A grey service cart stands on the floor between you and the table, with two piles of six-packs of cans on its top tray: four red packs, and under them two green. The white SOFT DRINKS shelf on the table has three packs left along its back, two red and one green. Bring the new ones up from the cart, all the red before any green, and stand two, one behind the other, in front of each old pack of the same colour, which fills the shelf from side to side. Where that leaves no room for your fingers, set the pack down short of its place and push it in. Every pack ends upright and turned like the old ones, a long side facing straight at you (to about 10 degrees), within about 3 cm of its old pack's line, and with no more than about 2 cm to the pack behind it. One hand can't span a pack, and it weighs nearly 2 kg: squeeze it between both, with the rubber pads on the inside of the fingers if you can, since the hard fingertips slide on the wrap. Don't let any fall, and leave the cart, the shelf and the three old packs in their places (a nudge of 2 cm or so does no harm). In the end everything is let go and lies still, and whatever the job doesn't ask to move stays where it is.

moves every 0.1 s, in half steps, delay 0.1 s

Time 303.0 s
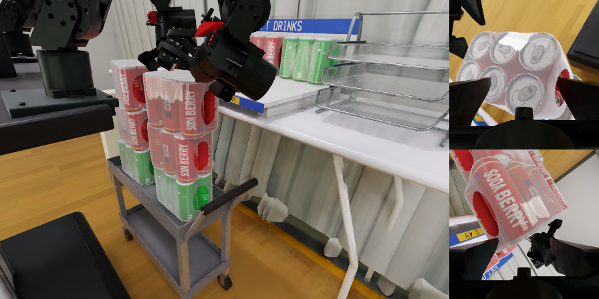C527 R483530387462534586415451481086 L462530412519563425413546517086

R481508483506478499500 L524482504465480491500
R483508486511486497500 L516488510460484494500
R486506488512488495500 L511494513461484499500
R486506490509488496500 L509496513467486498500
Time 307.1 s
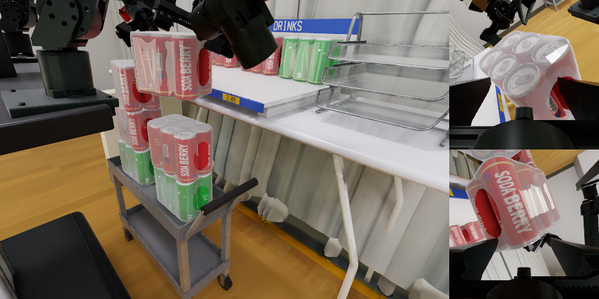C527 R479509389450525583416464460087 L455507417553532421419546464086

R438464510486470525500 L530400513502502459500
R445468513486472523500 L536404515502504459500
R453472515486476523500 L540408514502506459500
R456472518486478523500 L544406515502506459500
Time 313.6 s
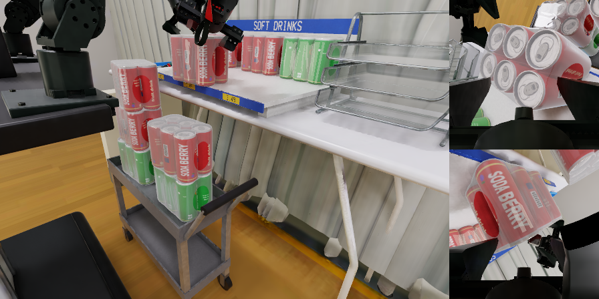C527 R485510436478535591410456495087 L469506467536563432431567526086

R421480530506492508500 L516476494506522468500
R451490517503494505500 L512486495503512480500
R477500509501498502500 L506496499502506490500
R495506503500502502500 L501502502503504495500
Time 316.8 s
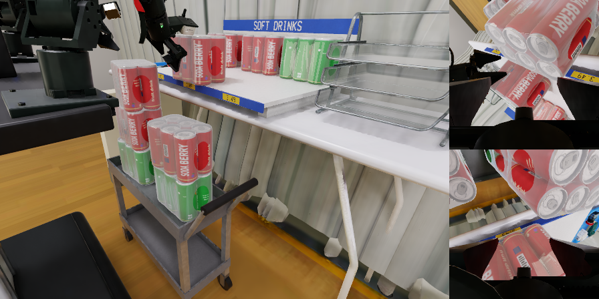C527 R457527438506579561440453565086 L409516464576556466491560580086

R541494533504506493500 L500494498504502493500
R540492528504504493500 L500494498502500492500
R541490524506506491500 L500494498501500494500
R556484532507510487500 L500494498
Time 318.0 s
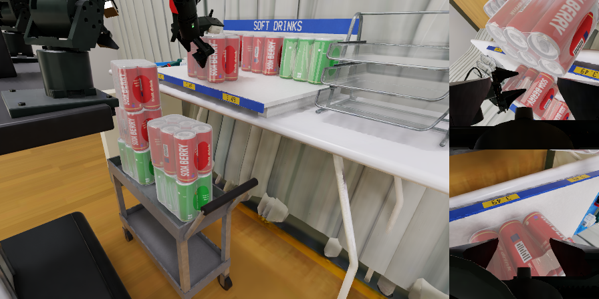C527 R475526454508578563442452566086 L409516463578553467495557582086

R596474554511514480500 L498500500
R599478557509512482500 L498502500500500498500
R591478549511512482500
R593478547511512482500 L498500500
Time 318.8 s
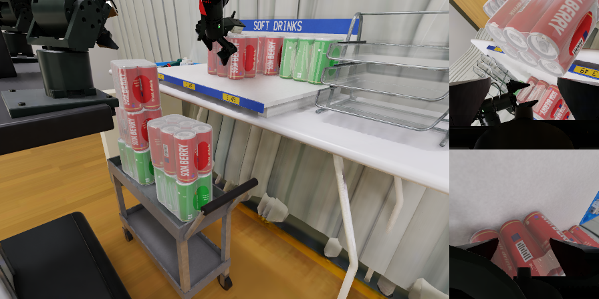C527 R493526469508577563442452566086 L409516463578553468496557582086

R568482527508512483500
R569482529509512482500 L498502500
R570480527511514482500
R565480522509514482500
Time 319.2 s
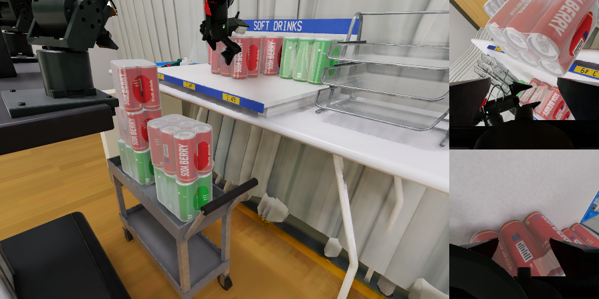C527 R496526472507577563442452566086 L408516463579552468496557582086

R565480522509514482500 L498500500
R565482522509514482500
R567482522511512482500
R565482520511512482500
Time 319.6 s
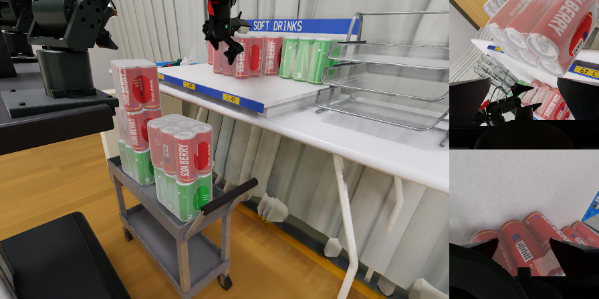C527 R497526474507577563442452566086 L408516463579552468496556582086

R560482517509514482500
R556482514509514482500
R555482511509514482500
R554482513509514482500
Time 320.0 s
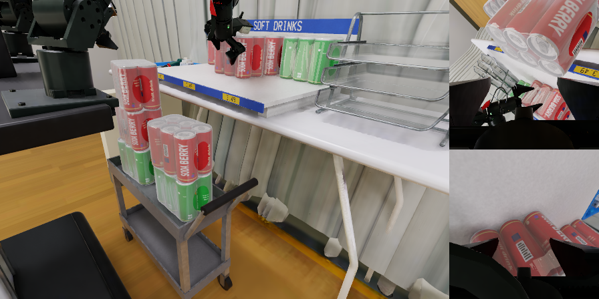C527 R499526475507577563442452565086 L408516463579552468496556582086

R554482513509514482500
R555482511509514482500
R555482511509514482500
R555482511509514482500
R535482500505512489500
R517480490503512497500 L502500500
R491480477499510506500 L502502500502502499500
R462486470496504517500 L504502501
R452496470495500519500 L504502501
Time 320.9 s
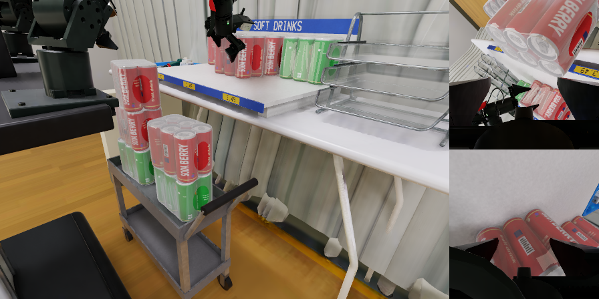C527 R498523471507578563446450568086 L408516463579552468497556583086

R448498469493500521500 L506502501500504500500
R444494468492500523500 L506502501
R446492468492500523500 L505502503
R446494468492498523500 L503502503
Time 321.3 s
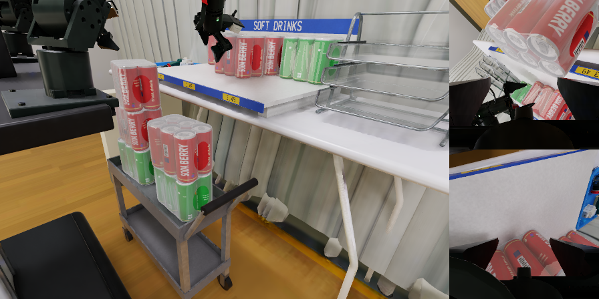C527 R485522464492581558453445569086 L409517463578552466498557582086

R442496467492498523500 L505502503502504500500
R444496468492500523500 L505500503
R442494467492500523500 L505502503
R443494465492498523500 L503502503
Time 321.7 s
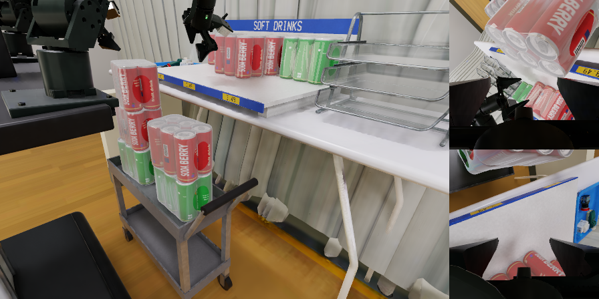C527 R473520457476581553461442571086 L410517463578552465499556583086

R444494468492498523500 L503502503502504500500
R444496468492498523500 L505502503
R440496467492498523500 L505502503
R444494468492498523500 L503504503
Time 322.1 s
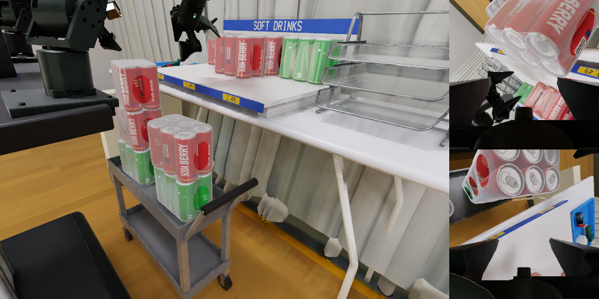C527 R461519450461579548469440574086 L410517463577552464501556583086

R444494468492500523500 L503504505502502500500
R444496468492500523500 L505502503500504500500
R447496471493498521500 L505502503
R469496484495500513500
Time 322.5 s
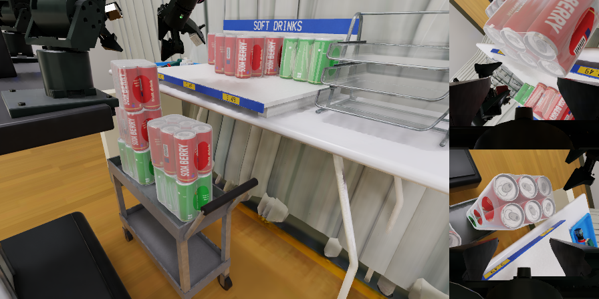C527 R449518442447573543478440577086 L411518464577552463502556583086

R476496488496500509500
R477498486496500509500 L503500503
R475498486496500509500 L503500503502502500500
R480500489498500508500
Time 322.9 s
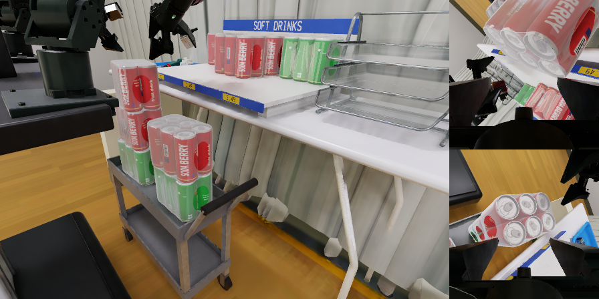C527 R443516439440569540483440579086 L411518464577552462503556583086

R485500494
R490500498500500502500 L500502500
R492498500500500502500 L502502500
R492500498499500504500
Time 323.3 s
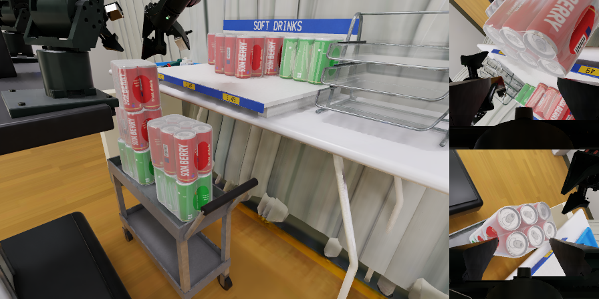C527 R440516436436567538485441579086 L412518464577552462503556583086

R491502496 L500502502500502502500
R493500496500502502500
hold
R502500507
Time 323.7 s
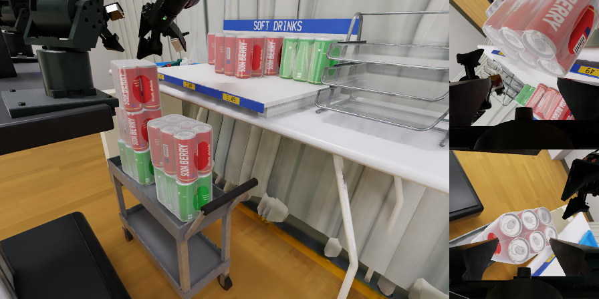C527 R437516435434565537487442580086 L412518464576552462503556583086

R504502507
R505502505
R505502505
R505502505
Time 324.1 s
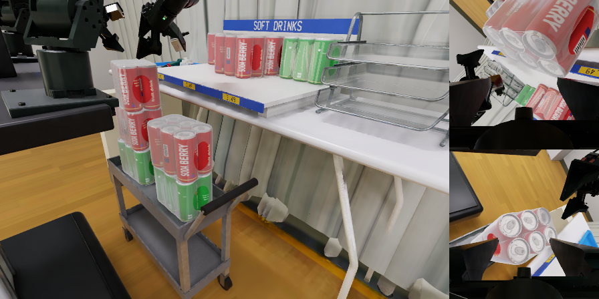C527 R437515435434565537488441580086 L412518464576552462503556583086

R503504505
R503504503
R504502501
hold
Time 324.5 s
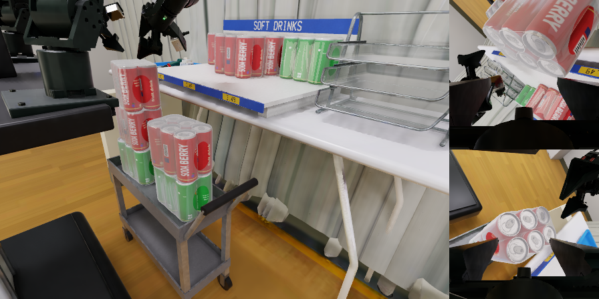C527 R438516435434565538487441580086 L412518464576552461504556583086

hold
hold
R502516500499502506500 L500516498501500496500
R504532501497502512500 L500532498501502494500
R505548503497504520500 L502546499504502491500
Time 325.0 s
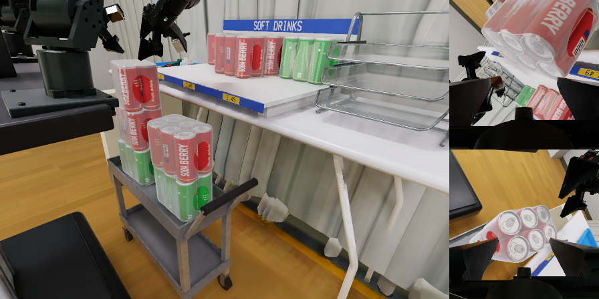C527 R438518436434565538489441580086 L412520464576552461504556583086

R505552505498506524500 L504552499505502487500
R501542506500504518500 L504542501505500489500
R497528505502502511500 L506530501504500491500
R494510509502500507500 L509512498504500493500
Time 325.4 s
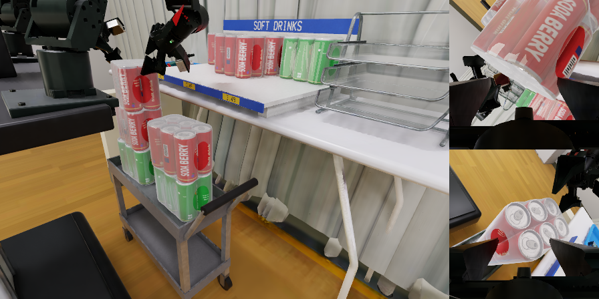C527 R440527436429559539497443582086 L412529463577550461507555583086

R491504510 L509502490
R489500512 L509496488
R487498511499500506500 L509496488
R487490513504498509500 L509492482493500494500
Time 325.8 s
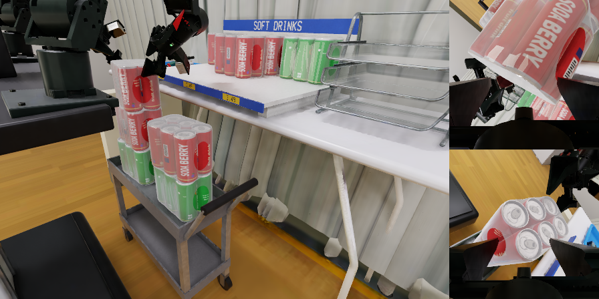C527 R439528438428557540499442581086 L413531462578549462509552585086

R486484515510498511500 L508486477487500493500
R484478515512496511500 L507482471483500492500
R480474514512494511500 L509478463480502489500
R471474509513502515500 L501484471481510493500
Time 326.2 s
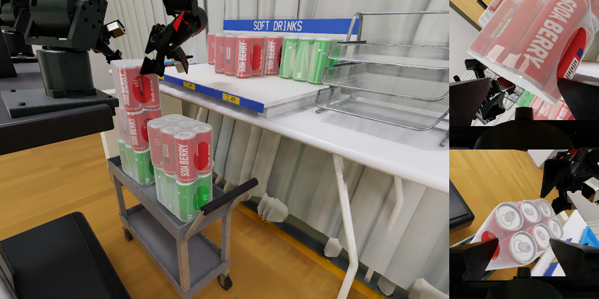C527 R438527440427554541500440580086 L413531462579549463508552585086

R460472505514512518500 L491488477483518496500
R455472508517522516500 L484490480484526496500
R452476511517528514500 L478494482486530499500
R477484517510524517500 L482494479490522498500
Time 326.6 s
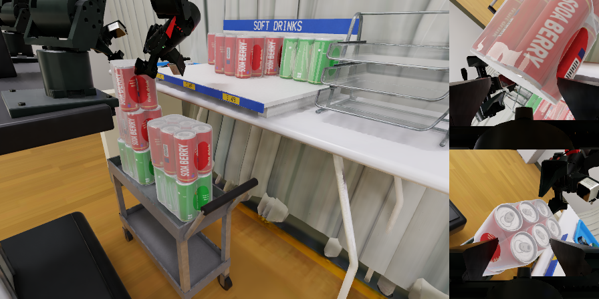C527 R436527438430551550512438578086 L412531463575547454516554582086

R500500500500500500500 L500500500500500500500
R500500500500500500500 L500500500500500500500
hold
R496498501 L498498493
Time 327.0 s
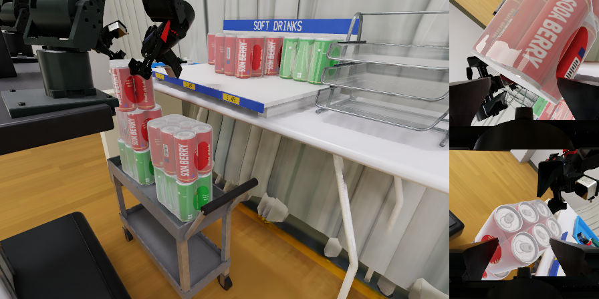C527 R433527438432548555520440578086 L411531464572546449523553581086

L498498493
R493492504506500501500 L497496487493500502500
R487486509510500500500 L495496480489502503500
R486480515515498499500 L492494473485502504500
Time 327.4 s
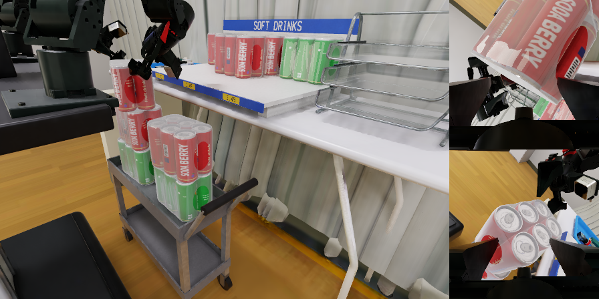C527 R433527438432548556521440577086 L411531464572547448524553581086

R481474520516496500500 L490492467482504506500
R490476524517500498500 L490490465482504506500
R501478529517506498500 L492490463482504506500
R508488527510506511500 L493492468484504500500
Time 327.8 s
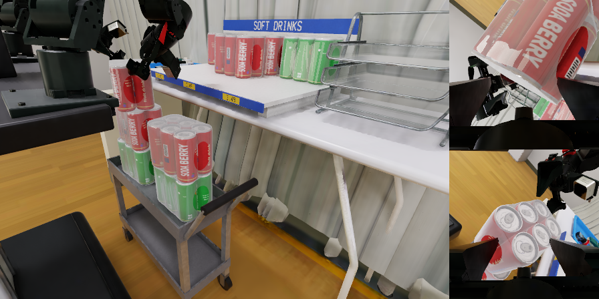C527 R432527438433547557522439576086 L411531464572547448524553581086

R511494523503504521500 L493494471486502497500
R510500519499504529500 L494494474489502493500
R510504517497506530500 L493494478493502494500
R509506514495506530500 L495494480493502494500
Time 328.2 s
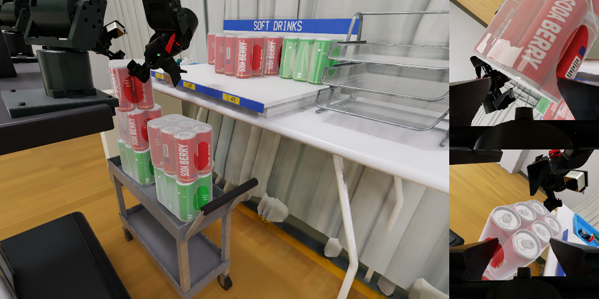C527 R434528438427538557535449579087 L410531464573544448527551582086

R510508511493508529500 L496496485494500492500
R509508513494508523500 L496496483493500494500
R507506514496506517500 L496496483493500496500
R509502521501508504500 L494494472488502499500
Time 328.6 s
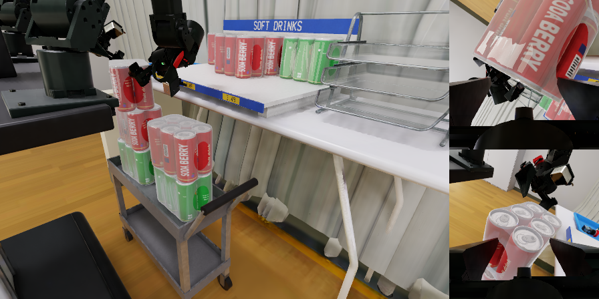C527 R435529438422526557546463581087 L410531464575541449530548583086

R512496528508508494500 L494494464483504504500
R514494534512510486500 L492492455478506507500
R517492541514512483500 L490490446475508510500
R514482545518510484500 L495484445473506508500
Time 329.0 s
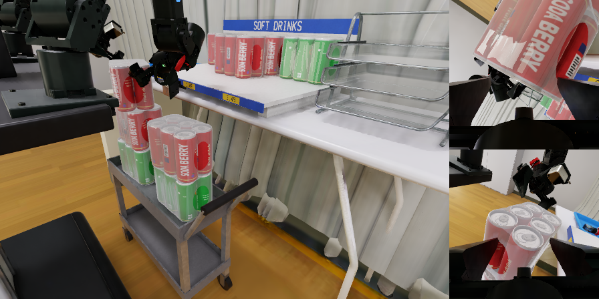C527 R435530438421524557548466581087 L410531464576540449531547583086

R513472548522508485500 L498478442470506505500
R512464550527506484500 L500472440468504505500
R510454554530506485500 L503466437465502502500
R509444556532504485500 L505460435461502499500
R509436558536504486500 L510452433460500496500
R507424557536504486500 L508440434459502498500
R507410557536506486500 L507428436459502498500
R505406555534506486500 L506422434457502500500
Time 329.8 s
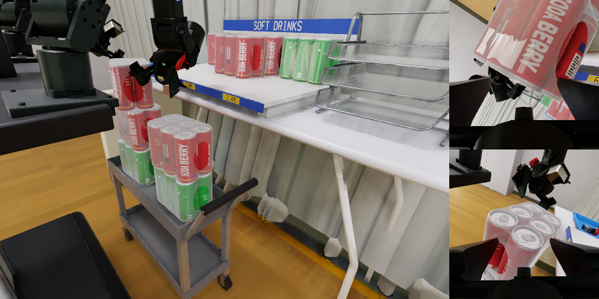C527 R435528439422524557548465580087 L410530465576541449531546583086

R506410551532506485500 L504426431457502500500
R506426551532506485500 L505440429456504502500
R506438551532506485500 L505452429456504502500
R506444551532506485500 L505456429458504502500
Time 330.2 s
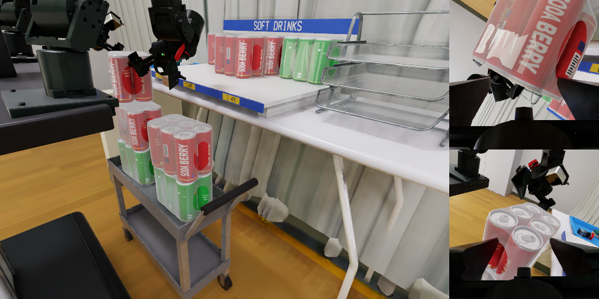C527 R435523439422523558549465580087 L410525465576540449532545583086

R506444551532506485500 L505458429458504502500
R506444551532506485500 L505458429458504502500
R508444551532506485500 L505458429456504502500
R508444551533506483500 L505458429456504502500
R506444551533506483500 L505458429458504502500
R508444551533506483500 L505458429458504502500
R508444553535506484500 L505458429458502502500
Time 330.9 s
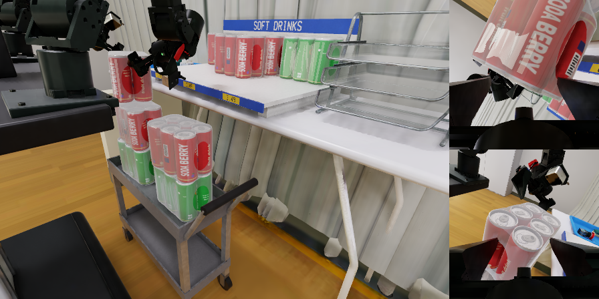C527 R435523439422523558549466580087 L410525465576540449532546583086

R508444551535506484500 L505458429458504502500
R508444551535506484500 L505458429458504502500
R508444551533506483500 L505458429456504502500
R508444553532506485500 L505458429456504502500
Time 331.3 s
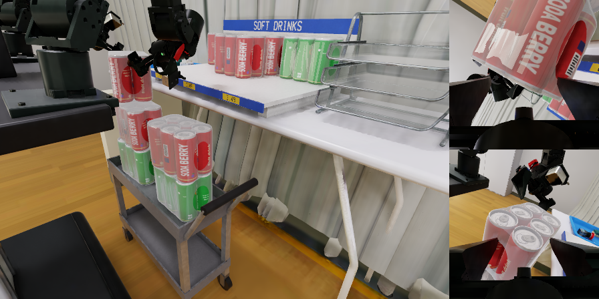C527 R435523439422523558549465580087 L410525465576540449532545583086

R508436551532506485500 L504450431458504502500
R508426553535506484500 L504440431458504502500
R506414553533508483500 L502430433458504502500
R506408551532510485500 L500424434458506504500
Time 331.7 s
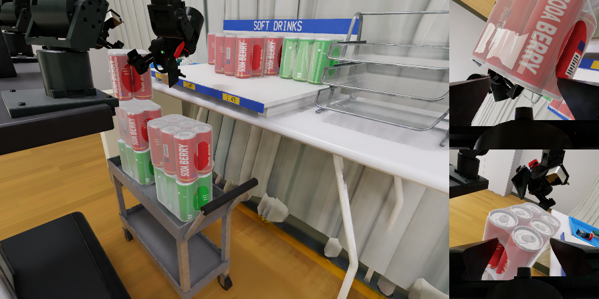C527 R435521439422523558549465580087 L410523465576540449532545583086

R506402553530510485500 L499420436460506505500
R506398553532510485500 L499418438460506505500
R507398555530512485500 L500418442460508505500
R510398560530514485500 L501420447462508505500
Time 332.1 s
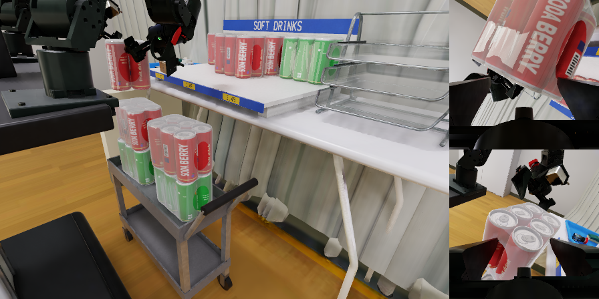C527 R434513440423524559550465579087 L410515466576540449533545583086

R515400563530516485500 L506424450462508505500
R520404569530518485500 L511426455464510504500
R526408572530518485500 L514432458464510504500
R530410571530520485500 L518436459464510504500
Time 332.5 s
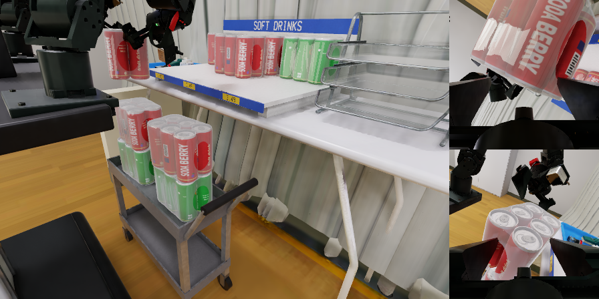C527 R434505442425524561552464578087 L410508469575540447534545582086

R532418570530520485500 L522442460464510504500
R534422572530520485500 L526446461464510504500
R536426573530518485500 L530450462464508504500
R538426573530518485500 L532450461465506502500
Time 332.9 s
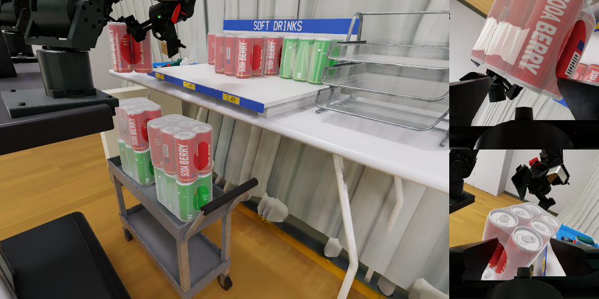C527 R436502446426524563553464576087 L413504473574540446536545582086

R538430571530516485500 L532452461463506501500
R536432571530516485500 L534454461463506501500
R536432571530516485500 L536454461463506501500
R536432571530514485500 L539452460463506501500
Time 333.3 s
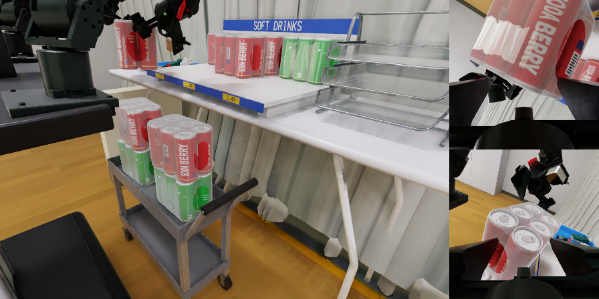C527 R440500450428525564555464575087 L417503478573540445537544582086

R536432571530514485500 L540452460463504501500
R535434568530514485500 L540452460463504501500
R535436568530514485500 L542452461463504499500
R535436568530514485500 L545452459463504499500
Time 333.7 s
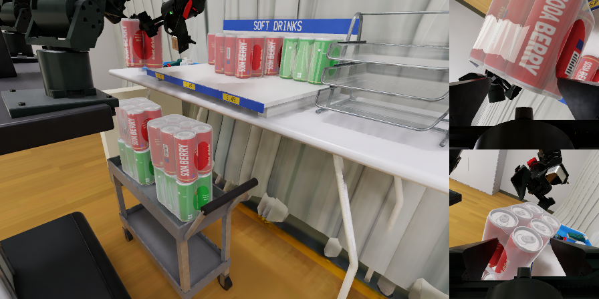C527 R443499454429525565556465575087 L421502482573540445538544582086

R533436568529512484500 L547450460464504497500
R533436568529512484500 L547450460462504497500
R531436565531512483500 L549450458462504497500
R530438565531512483500 L550450457462502497500
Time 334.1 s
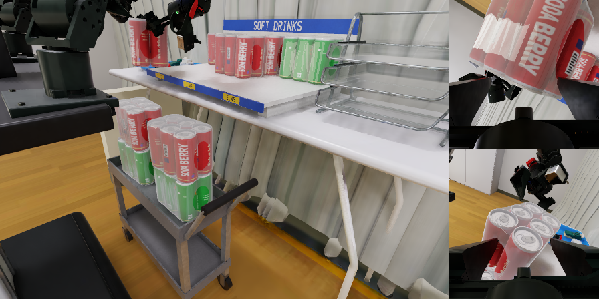C527 R447499459429525566557465574087 L425502487572540444539543581086

R530438565531510483500 L552448457462502495500
R529438567531510483500 L553450459462502495500
R529440567531512483500 L556450458463504493500
R527442566531510483500 L556450456462504495500
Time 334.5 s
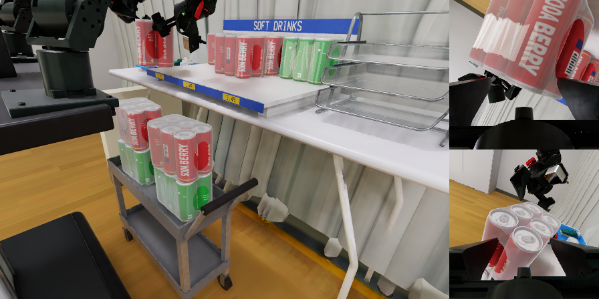C527 R450499462430525567558465574087 L429502491572540443539544581086

R525444566531510483500 L556452456462504495500
R525446566531512483500 L558454455463504493500
R524448563531512483500 L557458452463504493500
R523450565531512483500 L557460452462504495500
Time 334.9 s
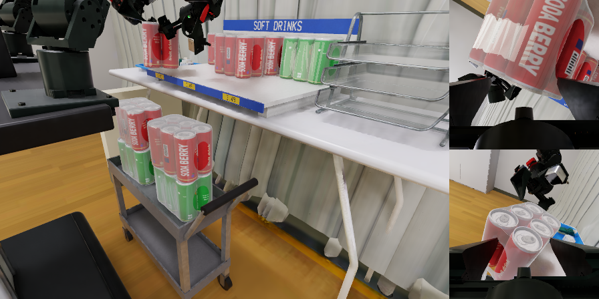C527 R454501466431525568559465573087 L433504495571541442540544580086

R521448565531512483500 L554462449462504495500
R518448562531512481500 L551462444463504493500
R517448558531512481500 L548464440462504495500
R517448558531512481500 L548462440462504495500
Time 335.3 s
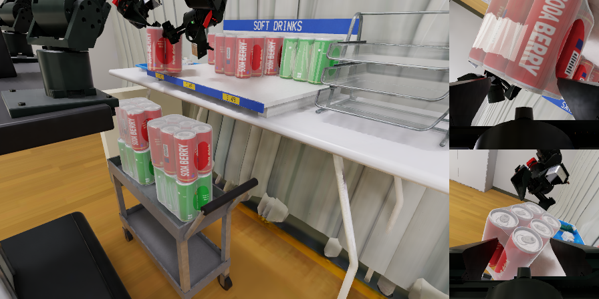C527 R456505469431525568560466573087 L435508498570541441541545580086

R513448557531510481500 L541462442466504496500
R511448556531510483500 L534462444468504496500
R507450555529508482500 L529464447467502498500
R505452555527506484500 L524466452469502499500
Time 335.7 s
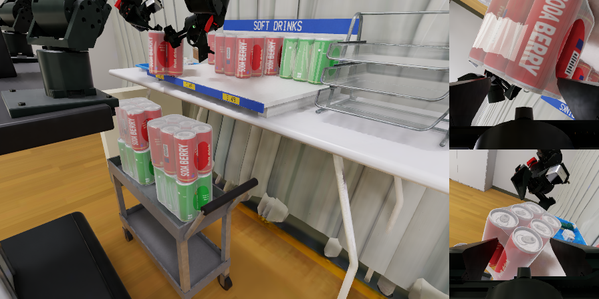C527 R457507470431525568560466573087 L436510499570541441541545579086

R505460555525506483500 L517472457471502501500
R504466552523504483500 L512478460473502502500
R505464548520506484500 L515476456472502504500
R506466545520506484500 L514480458474502504500
